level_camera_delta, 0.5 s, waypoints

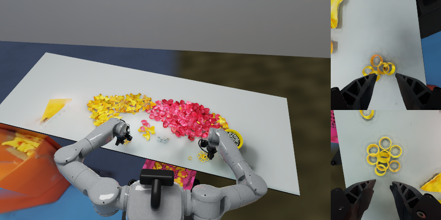R 329 1243 454, 3 100 -9, 28 8 96, 31. L -262 1252 563, 3 100 9, -44 9 -89, 32. Camera 1301, 2 84 55, 100 -2 0

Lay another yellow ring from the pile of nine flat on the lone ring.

R453505518474499487499 L500500500500500500499
